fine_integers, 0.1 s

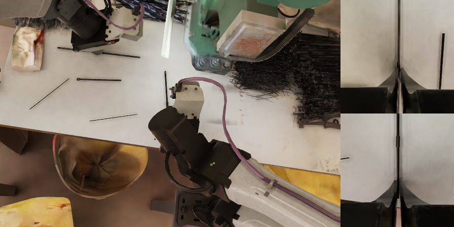R 174 -169 18, 64 9 -76, 16 -99 2, 3. L 339 22 19, 4 -55 -83, -99 -10 2, 3. Camera 3 -16 703, 29 -21 -94, 10 -96 24
17400,-16929,1822,-29058,-2533,-10712,328,33873,2195,1949,19919,-17890,5850,314

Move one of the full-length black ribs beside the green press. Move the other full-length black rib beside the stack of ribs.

17404,-16453,2084,-28934,-2827,-10412,1808,34515,1927,1957,19800,-17819,5951,0
